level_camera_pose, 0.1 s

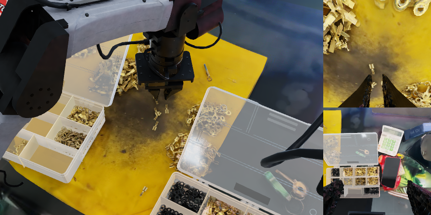R 234 433 166, 24 88 41, 86 0 -51, 94. L -6 708 477, -9 100 -2, 99 9 12, 18. Camera 739, -1 85 53, 100 1 0
R559608291524588541586500449094 L498677369491600498599509512018

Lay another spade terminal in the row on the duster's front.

L496679371489599498598511516018
